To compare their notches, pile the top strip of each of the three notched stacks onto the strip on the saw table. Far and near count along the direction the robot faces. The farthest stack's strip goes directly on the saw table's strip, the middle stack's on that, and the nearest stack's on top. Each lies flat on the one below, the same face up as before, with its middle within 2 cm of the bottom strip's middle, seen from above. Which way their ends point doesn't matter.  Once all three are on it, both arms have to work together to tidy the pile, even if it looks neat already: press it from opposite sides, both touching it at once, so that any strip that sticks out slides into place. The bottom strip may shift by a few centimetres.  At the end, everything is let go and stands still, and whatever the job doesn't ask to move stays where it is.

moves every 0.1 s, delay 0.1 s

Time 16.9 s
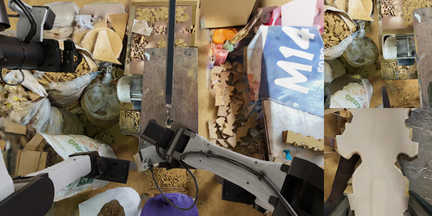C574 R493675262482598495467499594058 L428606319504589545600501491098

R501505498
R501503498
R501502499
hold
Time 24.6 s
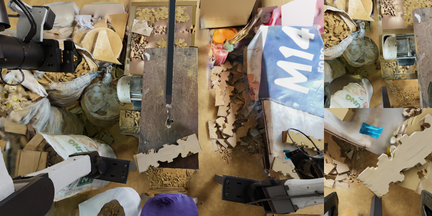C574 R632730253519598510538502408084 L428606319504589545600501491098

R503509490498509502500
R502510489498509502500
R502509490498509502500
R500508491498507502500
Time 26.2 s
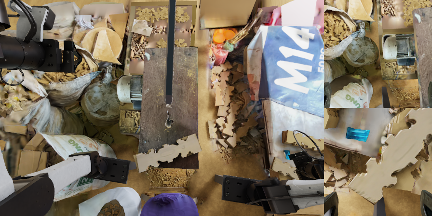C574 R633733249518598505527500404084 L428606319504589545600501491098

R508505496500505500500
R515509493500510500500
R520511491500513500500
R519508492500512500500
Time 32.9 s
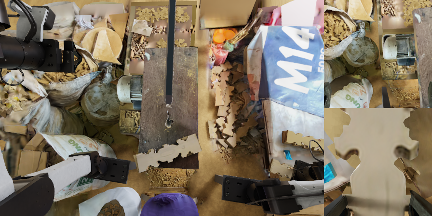C574 R638745241515598491462497407060 L428606319504589545600501491098

R490460522502471497490
R486465524502470498490
R486466526502469497490
R488466528503469496490
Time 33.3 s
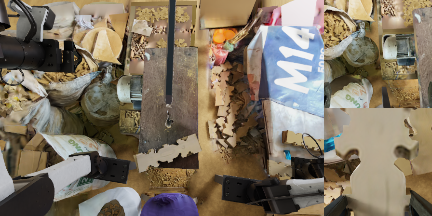C574 R629735246514599495489496401060 L428606319504589545600501491098

R488466529504469496490
R487467529504469496490
R484468529504469496490
R481470529504470497490
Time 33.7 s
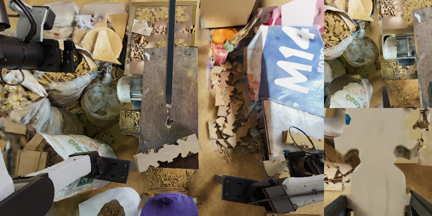C574 R622726253516599501519497402060 L428606319504589545600501491098

R479471529504470498490
R478471528503470499490
R475471527503470499490
R473472525503471500490
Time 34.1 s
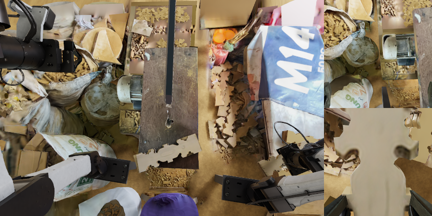C574 R615719260517598506543498410060 L428606319504589545600501491098

R470473522502471500490
R469474520502471501490
R467473519502471501490
R477481513502479502490
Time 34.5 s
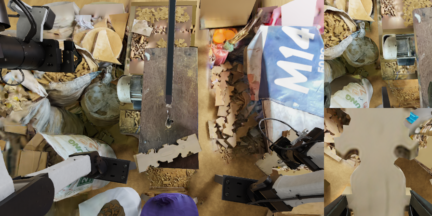C574 R605710267515598512570498429060 L428606319504589545600501491098

R486489508501488502490
R494496503501494502490
R497497503501497501490
R499496504502497501490
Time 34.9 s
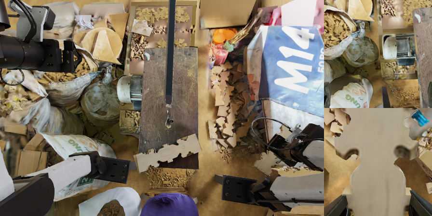C574 R602708268513598512576498435060 L428606319504589545600501491098

R500496505503498500490
R501496505503498500490
R502496505503499500490
R501498503
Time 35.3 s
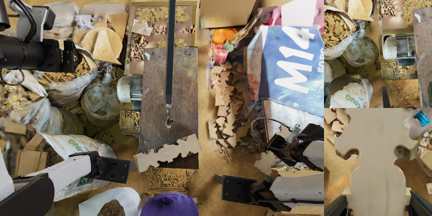C574 R601708268512598514577499436060 L428606319504589545600501491098

R500499502
hold
hold
hold
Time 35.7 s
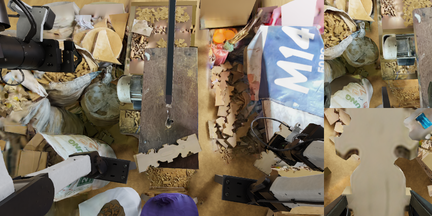C574 R601707269511598515578500437060 L428606319504589545600501491098

R490492505500492499490
R479485509500483499490
R470480511500476500490
R464481508498474501490
R461483502496474502490
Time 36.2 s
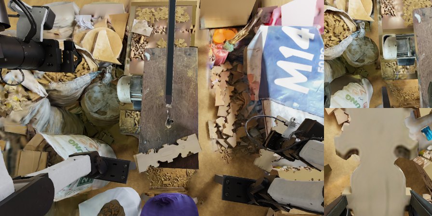C574 R597702274512597520587500451060 L428606319504589545600501491098

R459484499495474502490
R460483498495474502490
R461484497495474502490
R462483498495474502490
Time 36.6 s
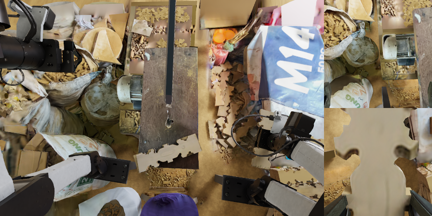C574 R583694277505597522598499481060 L428606319504589545600501491098

R464481501495474502490
R465478504497474501490
R466477505498474501490
R465477503498474500490
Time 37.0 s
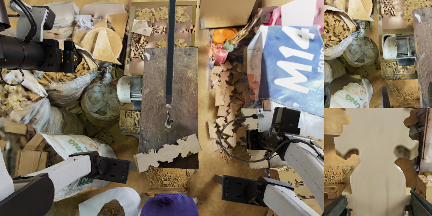C574 R573689278499598521600499507060 L428606319504589545600501491098

R466477502497474500490
R465477500497474500490
R466476499498474500490
R465476495498474500490
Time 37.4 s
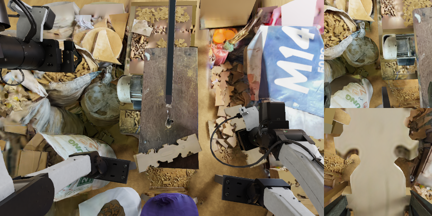C574 R562682280494598520594499535060 L428606319504589545600501491098

R465476493498474500490
R464477491498474500490
R464478490498474500490
R464479489499474500490
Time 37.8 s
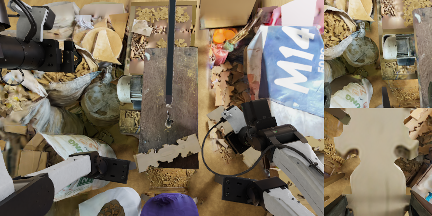C574 R549674278488598516577499564060 L428606319504589545600501491098

R463479488499475500490
R462481487499475501490
R461483486499475501490
R461487485499475500490
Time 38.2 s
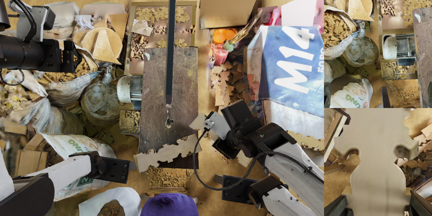C574 R536669273483598512556499583060 L428606319504589545600501491098

R460490485499475500490
R458492487499475500490
R457492489499475500490
R455493492499475500490
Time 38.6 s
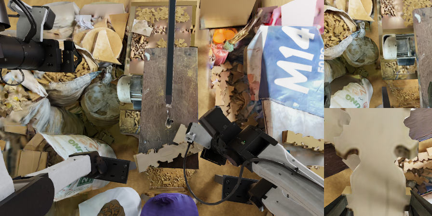C574 R524667268482598506530500595060 L428606319504589545600501491098

R454494492500476501490
R453496493500476501490
R452496493500475501490
R451498495500474501490
